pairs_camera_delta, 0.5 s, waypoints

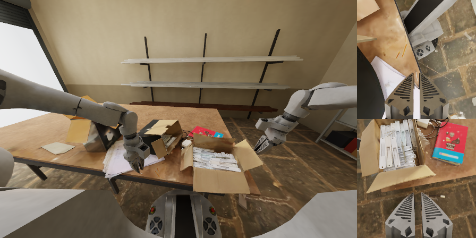R 474 193 601, -17 81 55, 34 -48 81, 21. L -227 295 585, 0 90 45, -48 39 -79, 16. Base. Camera 566, 0 -89 -45

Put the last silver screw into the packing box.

R: position x=+0 y=+0 z=+0 rotation rx=+0.0 ry=+0.0 rz=-0.1 grip=+1 | L: position x=-2 y=+23 z=+14 rotation rx=-0.1 ry=-0.4 rz=+0.1 grip=+1 | base forward=+0 left=+0 turn_left=+0.0
